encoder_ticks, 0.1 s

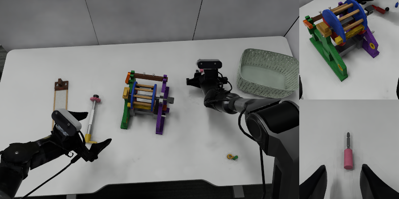R joints 19 127 -64 39 -27 -25, 509 -194 41, 82 -1 -57, -1 -100 0, 35. L joints 1 60 -28 -67 41 95, 246 167 202, 52 -62 -59, -76 -65 1, 99. Camera 14 11 861, 43 0 -90, -4 -100 -2
2260,3490,1324,2487,1746,1762,35,2060,2727,1734,1281,2510,3123,99

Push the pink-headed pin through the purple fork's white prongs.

2245,3525,1281,2483,1763,1758,34,2060,2727,1734,1281,2510,3123,100
